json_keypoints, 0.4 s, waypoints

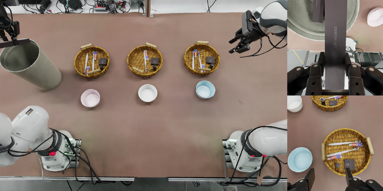R 484 -440 271, 6 41 -91, 99 -16 0, 60. L 408 640 410, -51 -2 -86, 5 -100 0, 35. Camera -93 26 1054, 35 1 -94, 0 -100 -1
{"right": {"points": [476.7, -488.8, 380.6, 444.6, -433.1, 271.6, 523.6, -445.9, 271.2]}, "left": {"points": [468.4, 642.8, 513.3, 408.9, 612.9, 409.8, 406.3, 667.8, 410.0]}}

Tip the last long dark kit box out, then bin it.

{"right": {"points": [476.5, -488.9, 380.5, 444.3, -433.1, 271.6, 523.6, -445.9, 271.2]}, "left": {"points": [486.5, 691.2, 468.0, 421.3, 679.4, 367.4, 420.5, 699.4, 367.6]}}
